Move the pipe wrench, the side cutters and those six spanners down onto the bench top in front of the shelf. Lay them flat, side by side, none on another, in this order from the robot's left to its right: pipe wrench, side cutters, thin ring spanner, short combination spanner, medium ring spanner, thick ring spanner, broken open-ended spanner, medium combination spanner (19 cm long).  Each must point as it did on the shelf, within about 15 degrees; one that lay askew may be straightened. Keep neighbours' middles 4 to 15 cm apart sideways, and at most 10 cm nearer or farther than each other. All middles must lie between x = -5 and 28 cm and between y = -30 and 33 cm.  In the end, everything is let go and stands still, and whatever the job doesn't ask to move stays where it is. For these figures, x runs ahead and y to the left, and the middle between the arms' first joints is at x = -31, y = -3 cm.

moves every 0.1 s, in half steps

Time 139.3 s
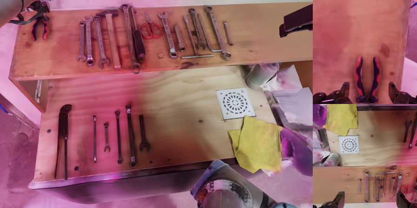C563 R582583338492587548401497489087 L405644401497598517401500484070

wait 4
L502526499
L503554498
L504568500
L504572500
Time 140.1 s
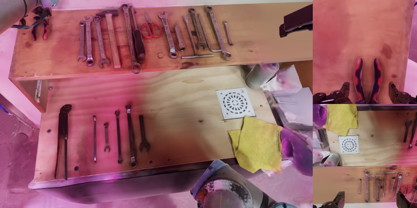C563 R582583338492587548401497489087 L405648401497598517401500484070

L502560499
L502546499
L500530500
L500518500
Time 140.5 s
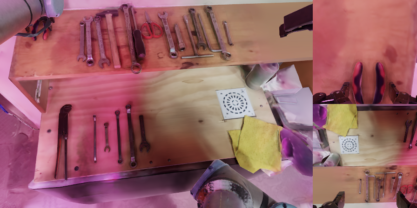C563 R582583338492587548401497489087 L405655401497598517401500484070

L500510500
L500506500
L500504500500500500460
L500502500500500500460
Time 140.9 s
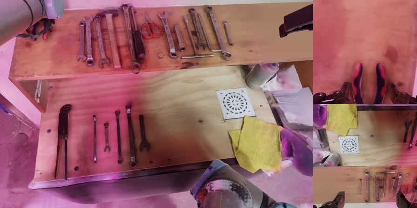C563 R582583338492587548401497489087 L405656401497598517401500484070

L500500500500500500460
hold
L500500500500500500460
L500498500500500500460
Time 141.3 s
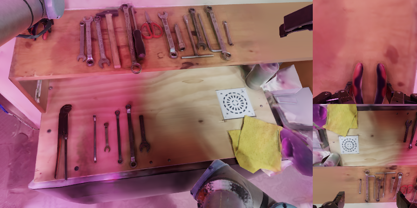C563 R582583338492587548401497489087 L405656401497598517401500484059

L500484500500500500460
L500472500
L501450494
L502428492
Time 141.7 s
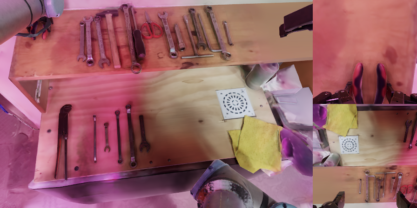C563 R582583338492587548401497489087 L405655400497599517401500484059

L504424483
L504428476
L505444481
L503462486
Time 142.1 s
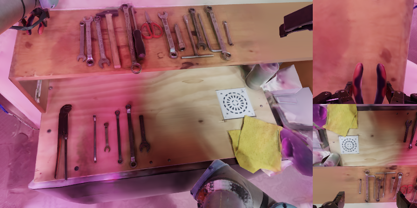C563 R582583338492587548401497489087 L405647398497599517401500484059

L502476492
L501486494
L501490497
L502494499
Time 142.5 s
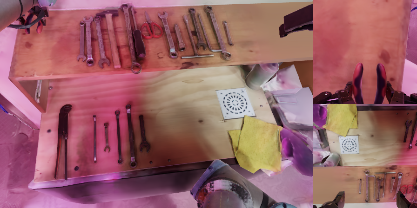C563 R582583338492587548401497489087 L405644397497598517401500484059

L500494500
hold
hold
hold
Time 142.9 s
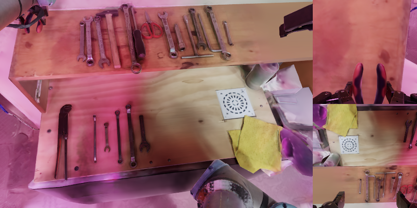C563 R582583338492587548401497489087 L406644397497598517401500484059

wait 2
L509500476
L515500453
L530500404
L545500364
L555500327500502500490
